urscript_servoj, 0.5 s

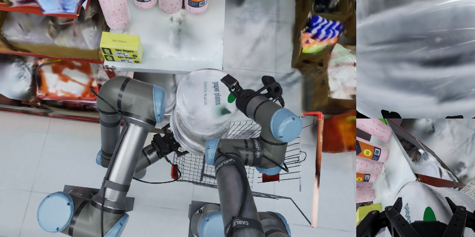R joints -84 -80 -141 -7 109 52, 471 -250 49, 61 36 -70, -40 -63 -67, 88. L joints -102 -171 -131 114 51 5, 360 -136 -194, 61 -78 -9, -79 -62 0, 88. Camera 88 -114 893, 28 3 -96, 12 -99 0
servoj([-1.4694, -1.3942, -2.4569, -0.1169, 1.8999, 0.9124]) # right
rq_move(0) # right
servoj([-1.7788, -2.9932, -2.2785, 1.9835, 0.8924, 0.0909]) # left
rq_move(0) # left

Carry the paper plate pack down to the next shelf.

servoj([-1.4444, -1.4775, -2.4996, 0.0138, 1.8879, 0.9180]) # right
servoj([-1.7462, -3.0780, -2.2265, 2.0117, 0.8646, 0.0974]) # left
